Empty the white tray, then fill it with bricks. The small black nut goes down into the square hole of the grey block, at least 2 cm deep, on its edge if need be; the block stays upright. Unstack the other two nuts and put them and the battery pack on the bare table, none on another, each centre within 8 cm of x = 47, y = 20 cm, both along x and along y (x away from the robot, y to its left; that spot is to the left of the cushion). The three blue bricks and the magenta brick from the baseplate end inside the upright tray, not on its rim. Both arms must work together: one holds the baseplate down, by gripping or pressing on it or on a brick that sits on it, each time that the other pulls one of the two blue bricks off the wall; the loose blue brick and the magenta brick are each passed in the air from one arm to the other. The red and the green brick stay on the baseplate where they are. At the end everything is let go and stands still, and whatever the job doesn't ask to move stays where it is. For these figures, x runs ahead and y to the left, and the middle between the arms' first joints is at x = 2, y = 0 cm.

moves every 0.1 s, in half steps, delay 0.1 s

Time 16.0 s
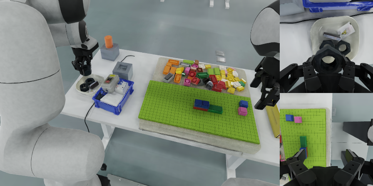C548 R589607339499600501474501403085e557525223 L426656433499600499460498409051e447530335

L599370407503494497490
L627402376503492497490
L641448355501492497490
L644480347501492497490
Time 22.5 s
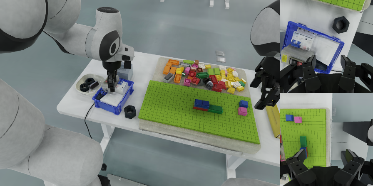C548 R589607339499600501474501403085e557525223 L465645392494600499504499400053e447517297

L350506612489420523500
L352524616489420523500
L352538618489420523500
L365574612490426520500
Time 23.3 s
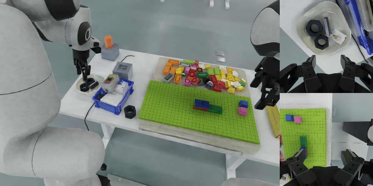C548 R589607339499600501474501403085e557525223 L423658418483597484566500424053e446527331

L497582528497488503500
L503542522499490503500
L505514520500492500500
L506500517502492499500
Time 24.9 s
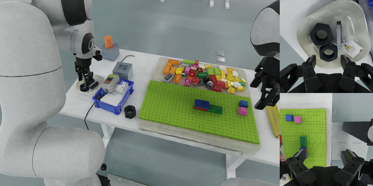C548 R589607339499600501474501403085e557525223 L422671422481596481571500429053e446535343

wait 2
L502506499
L502516499
L502532499
L503546501
L501544504
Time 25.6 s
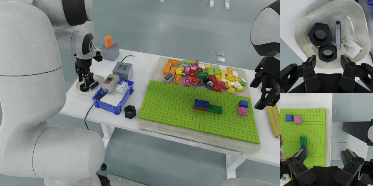C548 R589607339499600501474501403085e557525223 L422673422481596480571499429053e446535344

L501538508
L501524510
L501512510
L501504510
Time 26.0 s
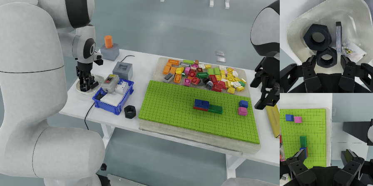C548 R589607339499600501474501403085e557525223 L422678421481596479571499429053e446538347

L501502510
L501502508
L500502506
L501504504504498499460
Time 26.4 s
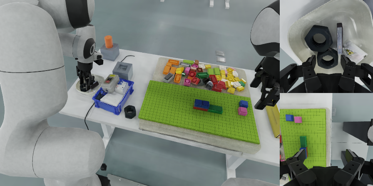C548 R589607339499600501474501403085e557525223 L422678422481596480571499429053e446538347

L501504502504498499460
L499504498502498499460
L499504496500500500460
L499504496500500500460
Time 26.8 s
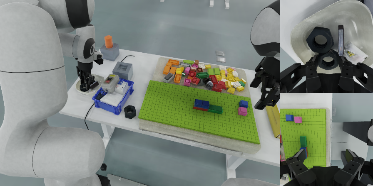C548 R589607339499600501474501403085e557525223 L422678423482597481571500430042e446538347

L499504496500500500460
L499504496
L499504496
L499502496
L499502496
L499502496
L499500496
L498490494
L498480494
L497462492
L497442491
L499426490
L500412487
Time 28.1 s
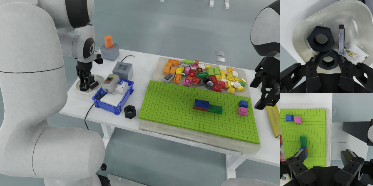C548 R589607339499600501474501403085e557525223 L422676423482597482571501430042e446537346

L501424485
L503440484
L503458484
L503468484
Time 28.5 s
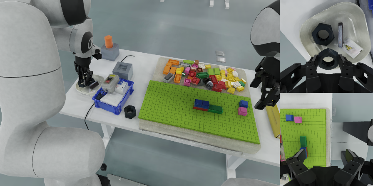C548 R589607339499600501474501403085e557525223 L422670423482597483572501431042e445534342

L502474487
L502472487
L503474490
L502478495
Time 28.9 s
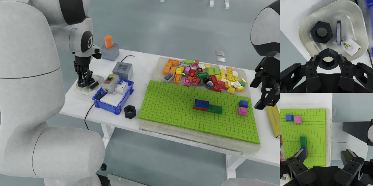C548 R589607339499600501474501403085e557525223 L422668422482597482572500431042e445533341

L503486497
L501496497
hold
L497506499
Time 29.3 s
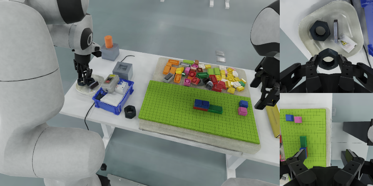C548 R589607339499600501474501403085e557525223 L422665421482597481571500430042e446532339

L496506501
L496504506
L498504505
L498504507
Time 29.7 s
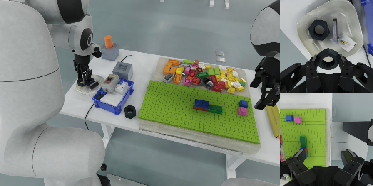C548 R589607339499600501474501403085e557525223 L422666421482597481571499430042e446532339

L498504507
L498504507
L498504507
L500494506502502499490
L501484508
L522444520506514481490
L541406533511524463490
L573376547519538437490
L592362553521550419490
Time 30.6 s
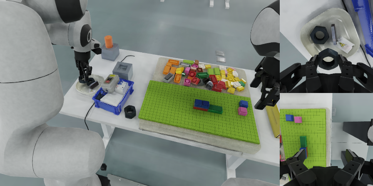C548 R589607339499600501474501403085e557525223 L426660425490598485565495424042e445530337

L603390556525558407490
L609424558526564402490
L612462563527566400490
L614486569527566400490
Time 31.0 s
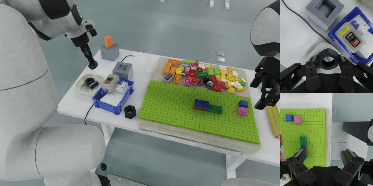C548 R589607339499600501474501403085e557525223 L440644432531595494535483408042e440528333

L616504579527566398490
L614512588526566396490
L599532585523556408490
L582550580521546419490
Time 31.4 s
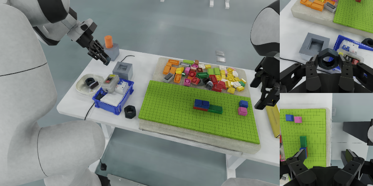C548 R589607339499600501474501403085e557525223 L457644439568572486494487401042e433538345

L553544562517528444490
L531528548510516461490
L514500535506506475490
L507476527505502484490
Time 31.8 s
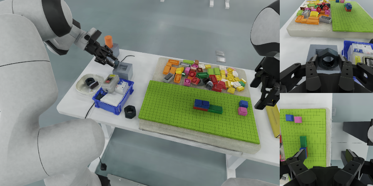C548 R589607339499600501474501403085e557525223 L465654445581555478476496403042e427555358

L503476520504500488490
L505476513502500489490
L505478509502500489490
L504482507501500489490
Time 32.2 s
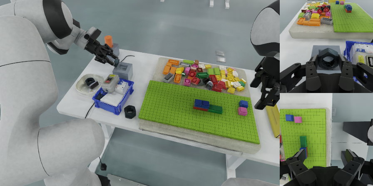C548 R589607339499600501474501403085e557525223 L465653447581554478475498403042e426557359

L504486507501498491490
L502490506500498494490
L501494504
hold
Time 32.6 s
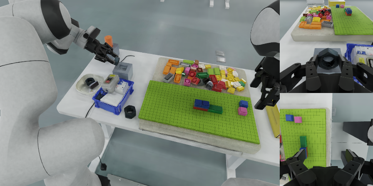C548 R589607339499600501474501403085e557525223 L465651448583551478475500403042e425558359

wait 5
L504502499
L506502498
L521504495
L535508490
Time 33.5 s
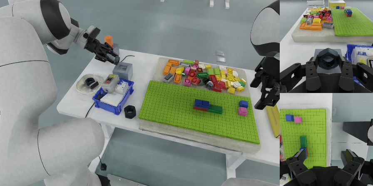C548 R589607339499600501474501403085e557525223 L466651448584550478475500403042e425558359

L544512487
L548518486
L538526487
L526530489
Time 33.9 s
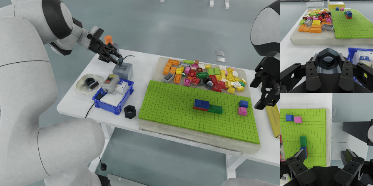C548 R589607339499600501474501403085e557525223 L471651447584548477474500403042e426558360

L512536492
L504540494
L501540496
L501536496
